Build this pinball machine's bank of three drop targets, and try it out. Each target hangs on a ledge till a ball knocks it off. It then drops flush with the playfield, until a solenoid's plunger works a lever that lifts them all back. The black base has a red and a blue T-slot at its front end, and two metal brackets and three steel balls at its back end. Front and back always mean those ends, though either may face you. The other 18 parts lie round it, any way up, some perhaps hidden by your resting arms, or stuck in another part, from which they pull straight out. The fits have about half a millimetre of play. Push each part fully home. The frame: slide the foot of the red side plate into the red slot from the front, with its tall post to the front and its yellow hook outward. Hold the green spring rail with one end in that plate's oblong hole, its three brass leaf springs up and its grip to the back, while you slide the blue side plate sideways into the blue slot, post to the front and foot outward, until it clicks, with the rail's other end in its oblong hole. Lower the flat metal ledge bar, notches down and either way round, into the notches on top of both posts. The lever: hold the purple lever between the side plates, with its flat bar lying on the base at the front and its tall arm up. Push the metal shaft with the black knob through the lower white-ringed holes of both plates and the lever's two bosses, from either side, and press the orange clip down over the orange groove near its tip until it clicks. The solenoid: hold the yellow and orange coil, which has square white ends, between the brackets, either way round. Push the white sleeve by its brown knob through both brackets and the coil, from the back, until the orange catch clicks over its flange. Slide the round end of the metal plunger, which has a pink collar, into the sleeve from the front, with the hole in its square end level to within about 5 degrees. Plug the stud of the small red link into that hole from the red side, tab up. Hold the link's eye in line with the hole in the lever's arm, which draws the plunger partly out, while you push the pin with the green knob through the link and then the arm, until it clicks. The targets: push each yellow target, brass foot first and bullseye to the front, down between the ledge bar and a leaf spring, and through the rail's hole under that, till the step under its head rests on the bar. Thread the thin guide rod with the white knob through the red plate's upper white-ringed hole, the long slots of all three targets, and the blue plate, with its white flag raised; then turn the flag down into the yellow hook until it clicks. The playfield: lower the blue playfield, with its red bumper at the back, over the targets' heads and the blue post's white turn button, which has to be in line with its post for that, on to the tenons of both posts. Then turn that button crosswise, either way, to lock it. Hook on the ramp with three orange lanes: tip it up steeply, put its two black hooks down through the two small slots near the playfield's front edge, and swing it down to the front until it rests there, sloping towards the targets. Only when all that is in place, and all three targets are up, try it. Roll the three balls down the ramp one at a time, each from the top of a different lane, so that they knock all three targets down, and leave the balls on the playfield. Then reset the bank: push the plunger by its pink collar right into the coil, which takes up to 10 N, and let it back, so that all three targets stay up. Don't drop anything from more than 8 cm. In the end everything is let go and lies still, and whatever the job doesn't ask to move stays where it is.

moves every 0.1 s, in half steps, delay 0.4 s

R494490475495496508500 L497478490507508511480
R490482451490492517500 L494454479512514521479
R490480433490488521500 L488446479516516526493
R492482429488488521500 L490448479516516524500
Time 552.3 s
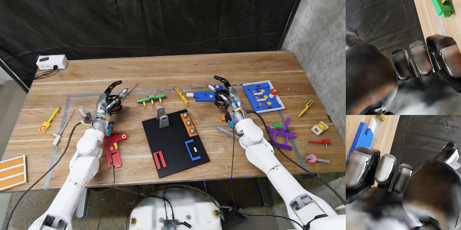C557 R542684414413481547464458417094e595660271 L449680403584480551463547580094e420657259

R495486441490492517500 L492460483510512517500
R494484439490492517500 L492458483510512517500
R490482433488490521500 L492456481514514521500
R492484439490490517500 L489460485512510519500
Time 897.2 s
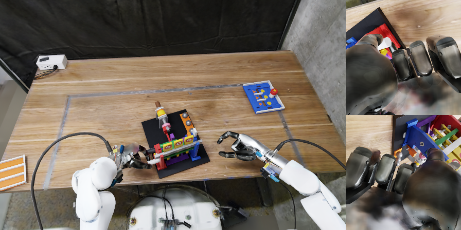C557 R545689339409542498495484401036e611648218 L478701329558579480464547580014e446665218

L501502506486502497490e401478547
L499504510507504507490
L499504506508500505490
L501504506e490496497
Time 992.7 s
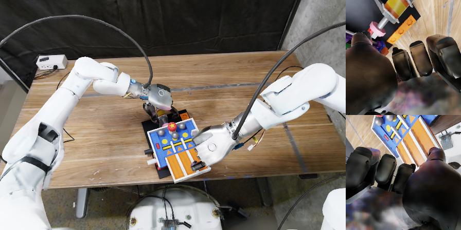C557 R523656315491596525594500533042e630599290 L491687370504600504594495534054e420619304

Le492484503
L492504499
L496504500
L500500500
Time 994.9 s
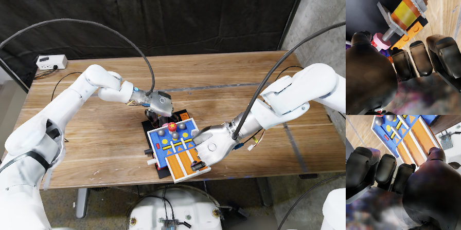C557 R523656315491596526594500533042e630599290 L492697370504600503594495533054e422617305

L505504494500500500486e492492499
L496506496502502502490
L498504496500502502466
L498502498500500500470
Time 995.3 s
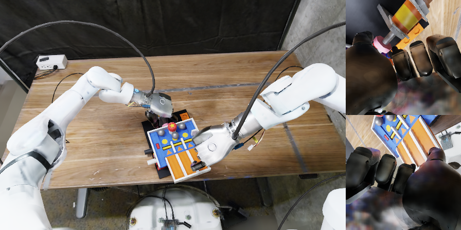C557 R523656315491596526594500533043e630599290 L493699370505600503594494534039e422617305

L500500498500500500471
L500502498500500500471
L500502498500500500471
hold
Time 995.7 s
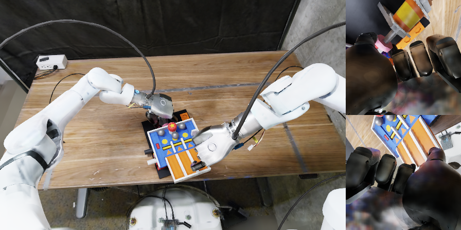C557 R523656315491596526594500533043e630599290 L492699370504600504594495533032e421616305

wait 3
L498500502
L495498506
L495498510
L495498514
L493498515
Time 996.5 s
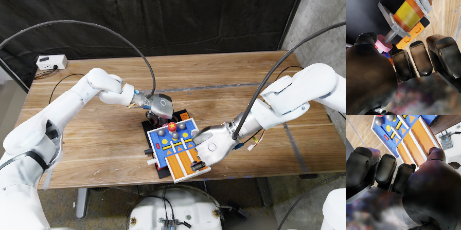C557 R523656315491596525594500533043e630599290 L492699370505600504594494533032e421616305

L493498515
L493498515
L493498513
L495498514
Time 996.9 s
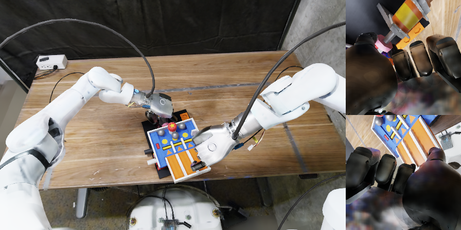C557 R523656315491596525594500533043e630599290 L492699370505600503595494532032e422616306

L495498514e501488506
L493498513
L493500513
L495498514
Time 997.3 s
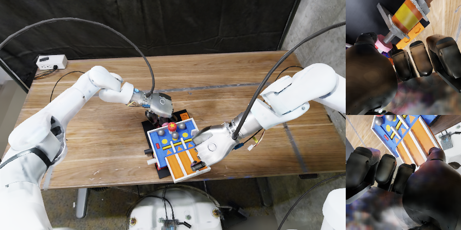C557 R523656315491596525594500533043e630599290 L492699370505600502595494532032e423615307

L495498514
L492498517
L490496521
L490496523
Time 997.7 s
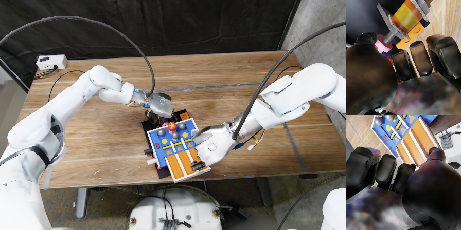C557 R523656315491596525594500533043e630599290 L492699370505600502595494532032e423614307

L490496525
L490498525
L487498527
L490498523
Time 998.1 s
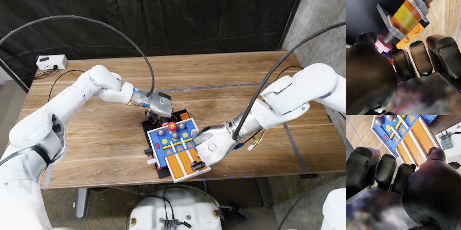C557 R523656315491596525594500533043e630599290 L492699371505600502595494532032e424614308

L492496517
L493496515
L493498513
L493498513
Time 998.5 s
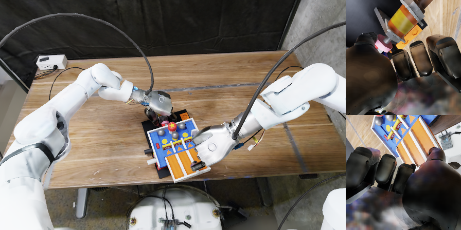C557 R523656315491596525594500533043e630599290 L491699373505600502595494532032e426613309

L493498513
L493498511
L493498511
L493496515
L490496519
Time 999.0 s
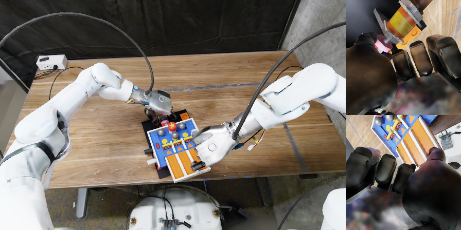C557 R523656315491596525594500533043e630599290 L491699373505600502595494532032e427613309

L490496519
L490496519
L490496519
L490496519
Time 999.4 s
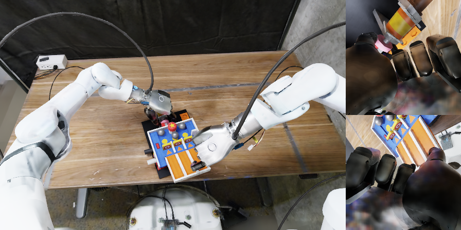C557 R523656315491596525594500533043e630599290 L491699374505600503595494532032e428612310

L492496517
L493498513
L493498511
L493496511
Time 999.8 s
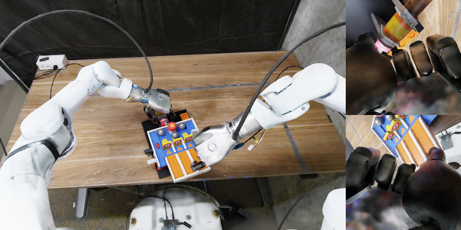C557 R523656315491596525594500533043e630599290 L490699376505600503595494532032e430611311

L493496511
L493496511
L493496511
L493498511
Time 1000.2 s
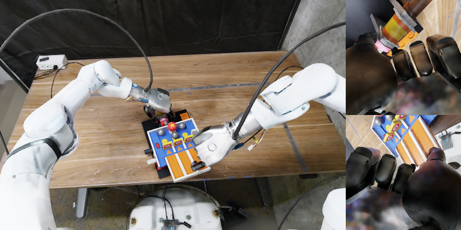C557 R523656315491596525594500533043e630599290 L490699376505600503594494532032e432611312

L493498513
L492496517
L493496515
L493498515
L493498513
L493496513
L493496513
L493498513
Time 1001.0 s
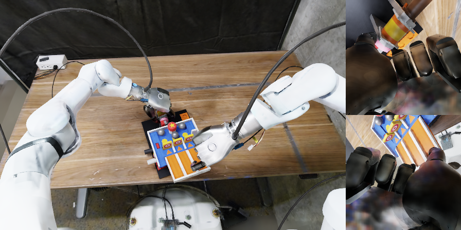C557 R523656315491596525594500533043e630599290 L490699377505600502595494532032e433611312

L493498513
L493496513
L495498508502498502514
L498500502500500500508
L498500502500500500506
L500502500500500500512
L500500498500500500512
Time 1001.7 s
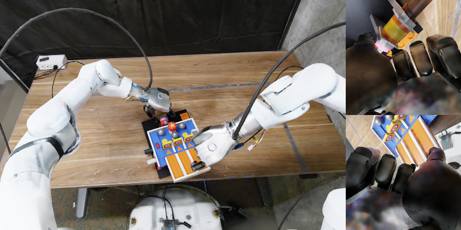C557 R523656315491596525594500533043e630599290 L490699377505600502595495532032e433611312

L500500498500500500506
hold
L504498498
L504498498
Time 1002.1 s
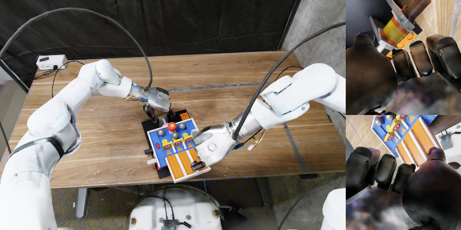C557 R523656315491596525594500533043e630599290 L489699377505600503594495532045e433611312

L500496502500500500512
L493494507500500500512
L493494509500500500505
L497496506
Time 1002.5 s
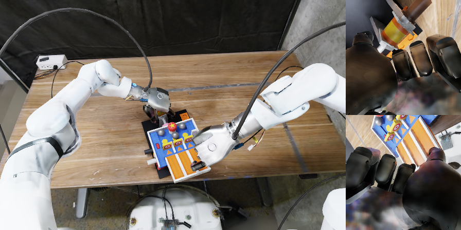C557 R523656315491596525594500533043e630599290 L489699377505600503594494532049e434610312

hold
hold
hold
L498474498
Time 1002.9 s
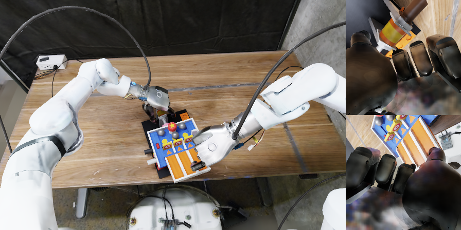C557 R523656315491596525594500533043e630599290 L489698378505600503594494533056e434610313

L496446498
L478418502
L462406500
L440410500
L428414499
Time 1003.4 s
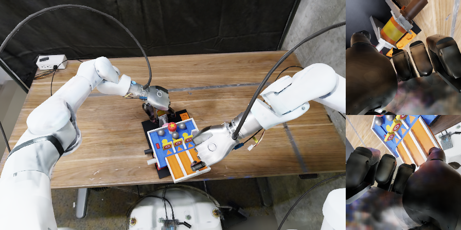C557 R523656315491596525594500533043e630599290 L488694377504600502594495533056e431608312

L452450502e469460493
L484480505e488476497
L492504499
L496504500
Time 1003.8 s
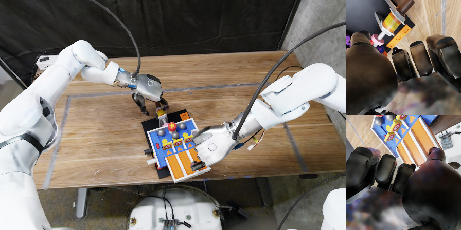C557 R523656315491596525594500533043e630599290 L478677376505600502594495532056e422601311

hold
hold
hold
hold
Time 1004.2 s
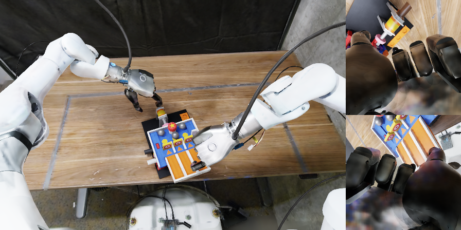C557 R523656315491596525594500533043e630599290 L476675377505600502594495533056e420598310

hold
hold
hold
hold
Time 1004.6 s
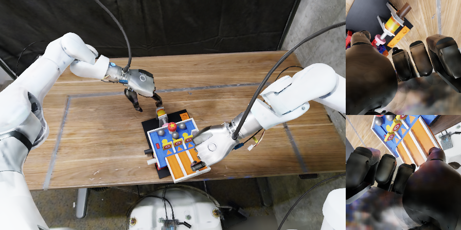C557 R523656315491596525594500533043e630599290 L476675377505600503594495533056e420598310

hold
hold
hold
hold
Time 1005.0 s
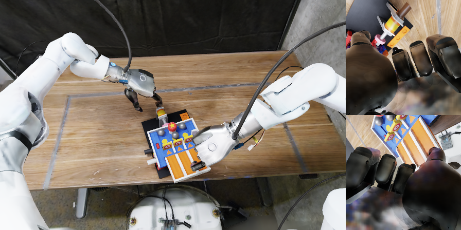C557 R523656315491596525594500533043e630599290 L476675377505600503594495533056e420598310

hold
hold
hold
hold
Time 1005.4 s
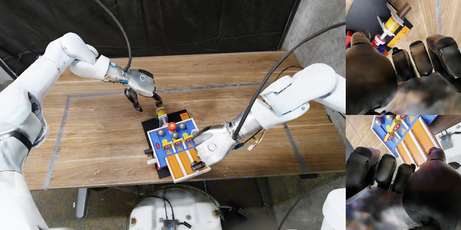C557 R523656315491596525594500533043e630599290 L476675377505600503594495532056e420598310

done
